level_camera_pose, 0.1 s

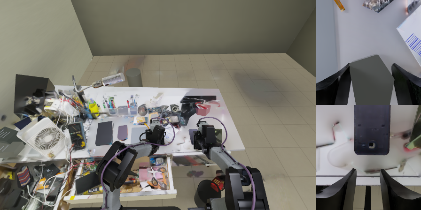R 233 821 449, -4 72 69, 100 1 4, 35. L -27 862 500, 2 65 76, 100 -4 1, 59. Camera 886, -1 73 69, 100 1 0
R558705362496572569600501504035 L493715375502565576600496501059

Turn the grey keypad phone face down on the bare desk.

R559705363497573568600500504034 L493717376500565576600500501024
